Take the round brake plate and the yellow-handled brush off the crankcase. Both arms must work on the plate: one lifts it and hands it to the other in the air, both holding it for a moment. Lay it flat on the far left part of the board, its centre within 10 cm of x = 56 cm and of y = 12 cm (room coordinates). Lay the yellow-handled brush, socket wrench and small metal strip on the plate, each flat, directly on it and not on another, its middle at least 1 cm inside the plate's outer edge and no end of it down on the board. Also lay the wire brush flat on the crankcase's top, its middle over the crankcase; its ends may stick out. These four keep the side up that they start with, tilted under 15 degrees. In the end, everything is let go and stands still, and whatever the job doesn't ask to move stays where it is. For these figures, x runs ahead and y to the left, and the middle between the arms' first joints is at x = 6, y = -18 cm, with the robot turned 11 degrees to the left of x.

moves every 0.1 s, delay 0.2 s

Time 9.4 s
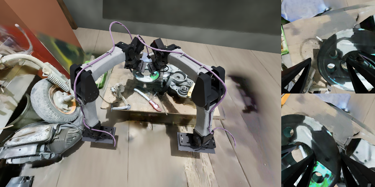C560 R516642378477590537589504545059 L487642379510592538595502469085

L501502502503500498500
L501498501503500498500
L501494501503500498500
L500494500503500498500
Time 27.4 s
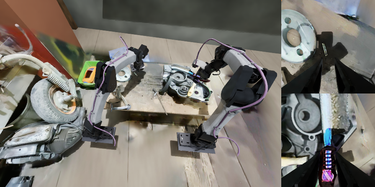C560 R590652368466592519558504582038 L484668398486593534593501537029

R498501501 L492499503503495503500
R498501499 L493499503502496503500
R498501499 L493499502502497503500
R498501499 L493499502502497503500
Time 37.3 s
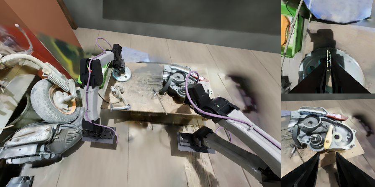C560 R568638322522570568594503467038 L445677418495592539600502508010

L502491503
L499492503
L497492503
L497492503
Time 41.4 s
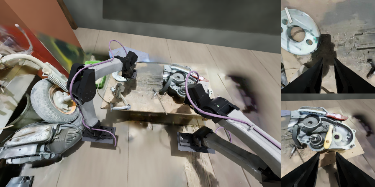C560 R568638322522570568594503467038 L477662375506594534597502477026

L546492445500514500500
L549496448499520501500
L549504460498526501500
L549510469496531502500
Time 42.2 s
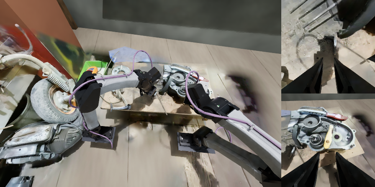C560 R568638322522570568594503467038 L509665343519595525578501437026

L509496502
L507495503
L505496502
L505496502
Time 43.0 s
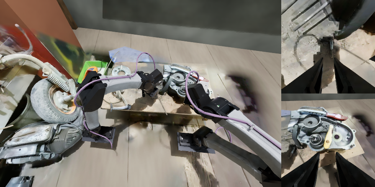C560 R568638322522570568594503467038 L513665344521594526576501436026

L499502499
L499501499
hold
hold
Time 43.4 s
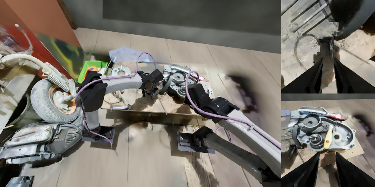C560 R568638322522570568594503467038 L513666343521594525576501435026

L502510499
L504520499499499501500
L507529500
L508533500500498500500
L507526501501497499500
L504520501501497498500
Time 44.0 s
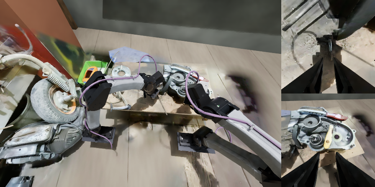C560 R568638322522570568594503467038 L514672343519595524575501434026

L502516502501497498500
L501515502501497499500
L500517501500497500500
L499518500
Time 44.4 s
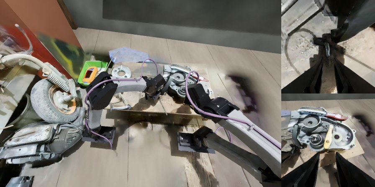C560 R568638322522570568594503467038 L517677343520595525575501434026

L498513500
L497509500
L497505500
L496505500
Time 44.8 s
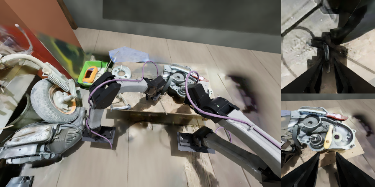C560 R568638322522570568594503467038 L517680343520595524576501435026

L496505499
L495505499
L496505499
L497503500
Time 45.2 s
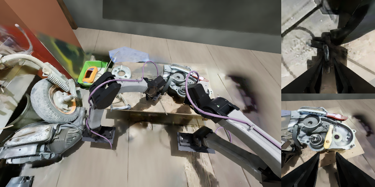C560 R568638322522570568594503467038 L517681343520595524576500435026

L497502500
L497502500
L497502499
L497502499
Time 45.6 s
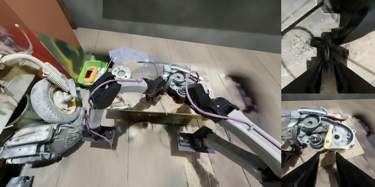C560 R568638322522570568594503467038 L517681343520595525577501436026

L497502499
L497502499500500501474
L497502499500500501474
L497502498499500500490
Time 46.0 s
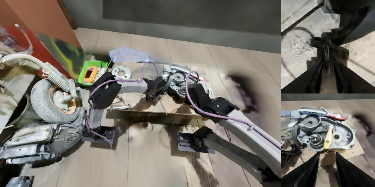C560 R568638322522570568594503467038 L517681344520594526577501437011

L497502497499501501490
L497502497498501501490
L497502497
L497502497
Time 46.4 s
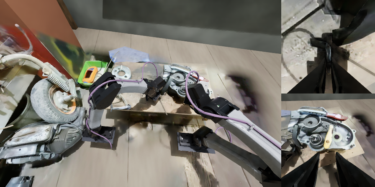C560 R568638322522570568594503467038 L517681344520594527577501437011

L498502496
L498502496
L498502496
L498502497
L498502497
L498502497
L498502497
L498502497
L498502497
L498501498
L499501498
L499501498
L499501498
L499501498
L499501498
L499501498
hold
L500501498
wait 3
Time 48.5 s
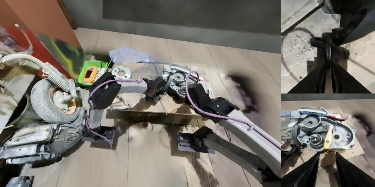C560 R568638322522570568594503467038 L517681344520594526577501436011

L495495499
L491488498
L488477497
L486466497
L485446505
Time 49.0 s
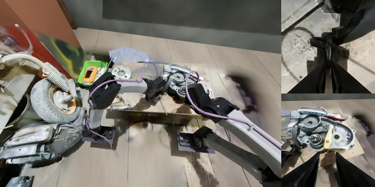C560 R568638322522570568594503467038 L516681342519595523577501436011

L487428514506498496490
L481425539509493493490
L476428559512489491490
L466443573512486492490
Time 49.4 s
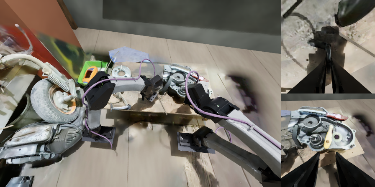C560 R568638322522570568594503467038 L507673339512598515577500436011

L458456577512485494490
L457462575512486494490
L458464574513487494490
L456467573513486495490
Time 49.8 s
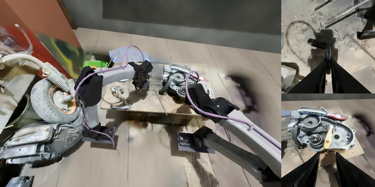C560 R568638322522570568594503467038 L494665356510598517586500448011

L452471572513485496490
L447478568512482498490
L442483564512480499490
R500509504 L439484561512479500490
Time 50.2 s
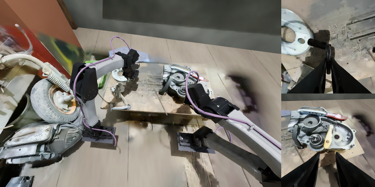C560 R568638322522570568594503467038 L476661374509597521593499464011

R500517508 L436484560512478500490
R500525512 L438485557513477500490
R501530512 L440487553513477501490
R500527513 L454494540513482501490
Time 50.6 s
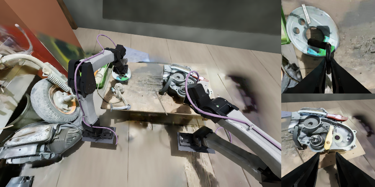C560 R569640323522569569594503466038 L453663389503598521599499488011

R499523513 L466500531513487502490
R499518512 L479506521514492502490
R498517511 L485512514514495502490
R498517509 L490510513514496502490
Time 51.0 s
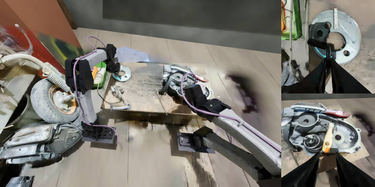C560 R570647327523570568594503465038 L440668393501598520600499502011

R499517508 L492502517517497502490
R499514505 L493489525518497502490
R499510503 L494487525516497502490
R498509501 L494487524514497502490
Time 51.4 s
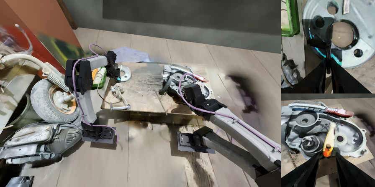C560 R570650329523570568594503466038 L440676388501598520600499502011

R499508500 L494486523513497502490
R499509499 L493486522512497502490
R500509499 L493486521512497502490
R500508498 L494486520511497502490
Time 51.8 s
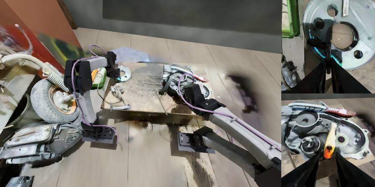C560 R570650330522569569594503467038 L440677389501597522600499502011

R500504499 L495486518510497502490
R499502500 L497485515509498501490
L499487512507499500490
L500488507505499500490
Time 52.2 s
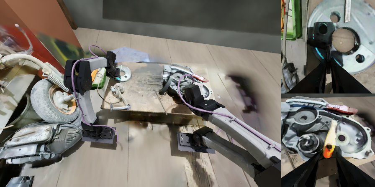C560 R570652329521570568594503467038 L438676393498596528600501503011

L501491504
L501495501
hold
hold
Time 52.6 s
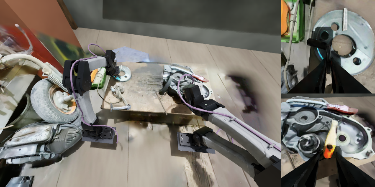C560 R570652329521570568594503467038 L438673395497595532600501505011

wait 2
R501500501 L501504499
R502500502 L501507499
R502500502499501500461 L501510499
R502500501500501500461 L501513499
R501499501500500500476 L501515499
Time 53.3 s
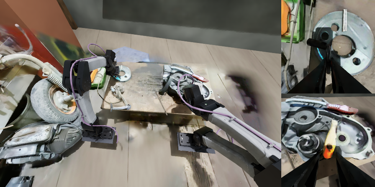C560 R570652330522571568594503467031 L438673395498595532600501505011

R501499501500500501476 L501516500
R501499501500500500476 L501515499
L501514499
R500484501 L501514498497501500514
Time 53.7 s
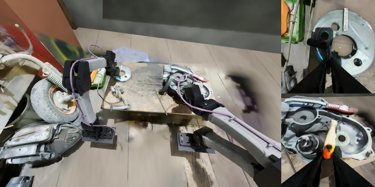C560 R570653330522571567594503467024 L438675395498594534600501505011

R500469502 L501513498497501500514
R501448503 L501513498497500500512
R501433505 L501514497497501500500
R488440509500497500490 L501500495497500500500
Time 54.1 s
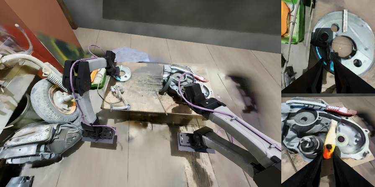C560 R570646331521571568594503467024 L438674395498594535600501505024

R474454513497493499490 L501485492496500500500
R454480521496488498490 L500464489496501500500
R440498528495485498490 L498444489
R433504533498485499490 L491433487503511499507
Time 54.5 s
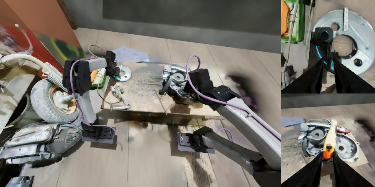C560 R563628337516569571596505473024 L437674394497595531600501505024

R430498539502485501490 L484431484506522498507
R426489544506484504490 L474439479507533497513
R424487546507483505490 L469450475507541498509
R423491545506482505490 L473461473506545498512
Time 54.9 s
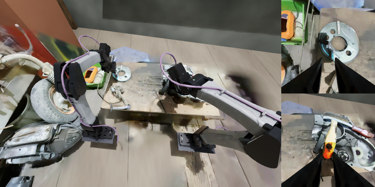C560 R542634347508574566599499490024 L432653393503592539600500493035

R421494544505481504490 L480466473506547498508
R420499544505481504490 L491472477505541497507
R421503543505480504490 L498472483506534497500
R422510541504480504490 L507476489505525497500
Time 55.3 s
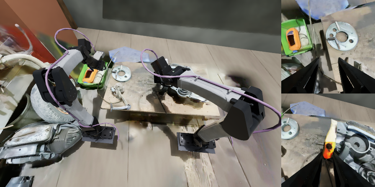C560 R520636361495574567600500508024 L419644386518590539591500459048

R423514539504480504490 L510480492504517497500
R423519538504481504490 L510485494503510497500
R423522536504480504490 L507487495503507497500
R424525535504480504490 L506487496503505498500
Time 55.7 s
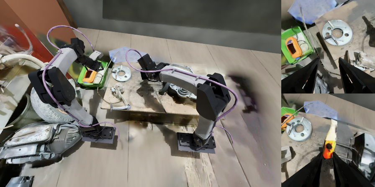C560 R498645374482574565597501526024 L420641384525589538583500444049

R426526534504480504490 L505487496503504498500
R435526529503482504490 L504488497502502498500
R444525524503484503490 L502490499
R459526517503489503490 L501494500
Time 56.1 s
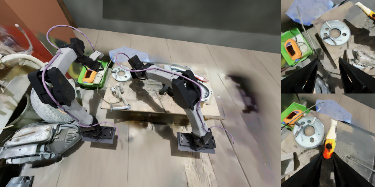C560 R478658386470573561591502542024 L421639383528588538580500441049

R469527512502493503490
R477527508502495502490
R479524508503497503490
R483512505503498503490
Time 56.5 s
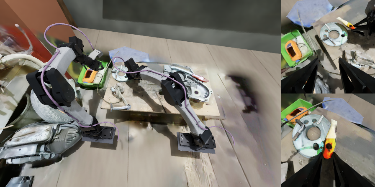C560 R470670391465574558587502549024 L421637383529588538580500440049

R484500504503498504490
R486493502503498504490
R487493501503498504490
R488495501502498503490
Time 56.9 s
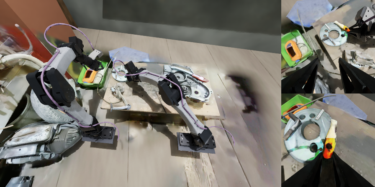C560 R469674392465573558587502549024 L421637383529588538580500440049

R488496500502498503490
R490496500502498502490
R493498500
R497499501
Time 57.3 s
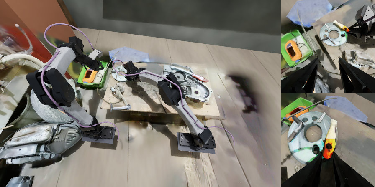C560 R467673392463572559586503551024 L421637383529588538580500440049

hold
hold
hold
hold
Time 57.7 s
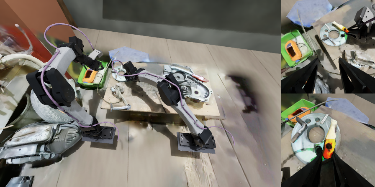C560 R465672392462571559586503552024 L421637383529588538580500440049

hold
R500501497500501500490
R499502492500502500490
R500503493
R502504492
R502500494
R504498497
R504499498
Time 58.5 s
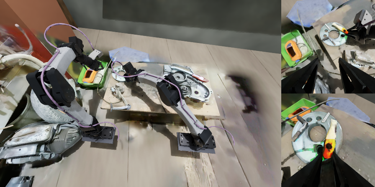C560 R465674391461571559585503552024 L421637383529588538580500440049

R504501498
R503502498
R502502499
R502502498
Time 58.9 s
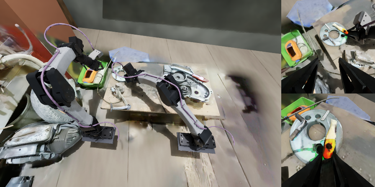C560 R465675391462571559586503551024 L421637383529588538580500440049

R502502498
R503502498500501500516
R503501497499501500516
R503501497499501499514
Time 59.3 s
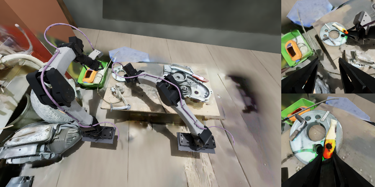C560 R465675391462570560586503551025 L421637383529588538580500440049

R503501497
R503501497
R503501497
R503501497
R502501497
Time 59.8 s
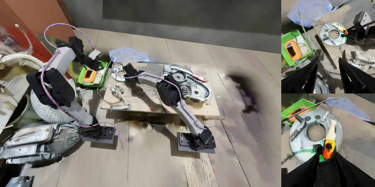C560 R465676391462570560586504551039 L421637383529588538580500440049

R503488496
R504475496
R507458492
R507441491
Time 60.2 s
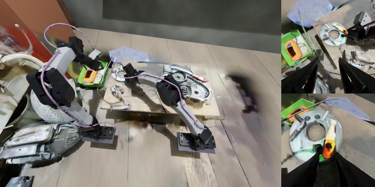C560 R466675390463572559586503550039 L421637383529588539580500440049

R514428483503500503511
R522424474503500503511
R527433469502500502513
R525439471503500503508
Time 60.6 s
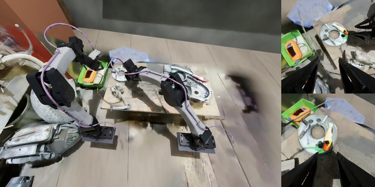C560 R470663386464573558586503550046 L421637383529588539580500440049

R519456478502500502507
R515469483
R507483492
R503492496
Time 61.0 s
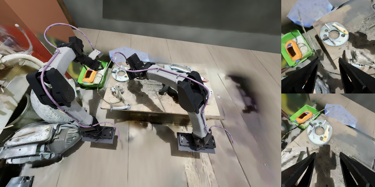C560 R479644376463571560586503550059 L421637383529588539580500440049

R500495499
R498493500
R498491501
R498491501
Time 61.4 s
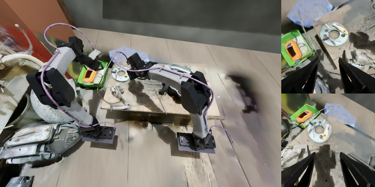C560 R480644374464572559586503550059 L421637383529588539580500440049

R498491502
R498491502
R498492502
R498493502
R498493502
R498494502
R499496501
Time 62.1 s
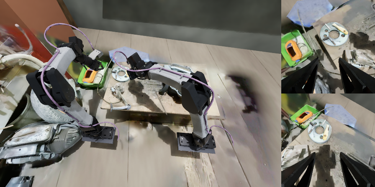C560 R480643374463572559586503550059 L421637383529588539580500440049

hold
hold
hold
hold
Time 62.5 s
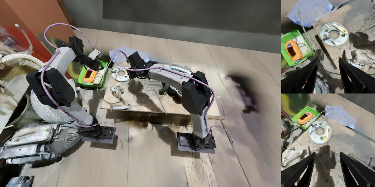C560 R479641375463571560586503550059 L421637383529588539580500440049

hold
hold
hold
hold
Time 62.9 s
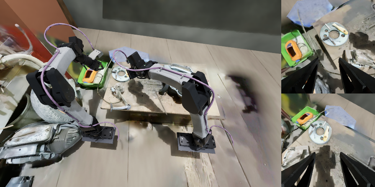C560 R479641375463571560586503550059 L421637383529588539580500440049

hold
hold
hold
hold
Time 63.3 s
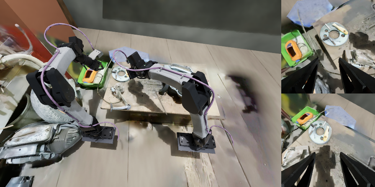C560 R479641375463571560586503550059 L421637383529588539580500440049

hold
hold
hold
hold
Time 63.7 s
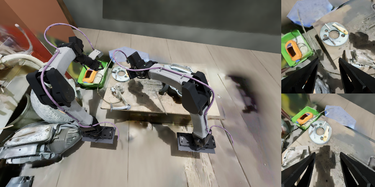C560 R479641375463571560586503550059 L421637383529588539580500440049

done
